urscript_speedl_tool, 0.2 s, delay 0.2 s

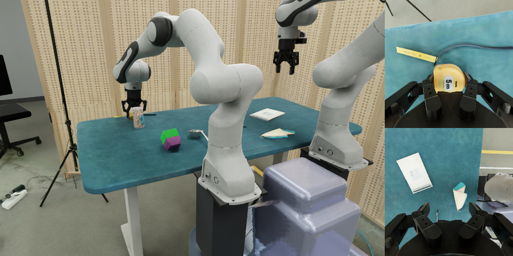R 450 215 1270, 4 100 -5, 40 -6 -91, 85. L -322 473 1361, -4 100 -4, 96 5 28, 56. Camera 500, 0 37 93, 100 0 0

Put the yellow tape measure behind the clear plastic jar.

speedl(in_tool([0.000, 0.000, 0.000, 0.00, 0.00, 0.00]), a=5) # right
rq_move(0) # right
speedl(in_tool([0.002, 0.001, 0.025, 0.00, 0.00, 0.00]), a=5) # left
rq_move(209) # left
